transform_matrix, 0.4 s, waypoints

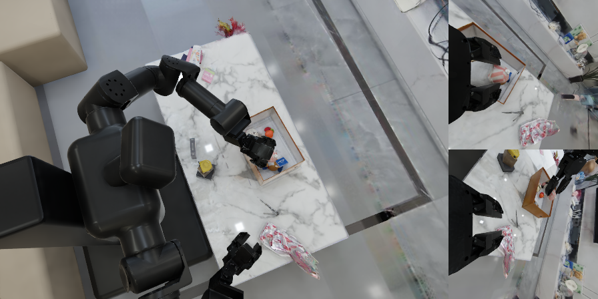R 287 -270 185, 64 30 -70, 42 -91 1, 36. L 487 21 187, 56 -27 -78, -71 -65 -28, 51. Camera 179 -232 1457, 11 26 -96, 93 -36 0
right matrix: 0.636 0.423 0.645 0.287 0.303 -0.906 0.295 -0.270 0.709 0.007 -0.705 0.185; gripper: 0.036
left matrix: 0.431 -0.708 0.560 0.487 -0.711 -0.648 -0.272 0.021 0.556 -0.281 -0.783 0.187; gripper: 0.051

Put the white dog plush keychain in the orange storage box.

right matrix: 0.637 0.423 0.645 0.287 0.304 -0.906 0.294 -0.271 0.709 0.009 -0.706 0.184; gripper: 0.037
left matrix: 0.595 -0.628 0.501 0.561 -0.488 -0.778 -0.396 0.046 0.638 -0.009 -0.770 0.117; gripper: 0.010
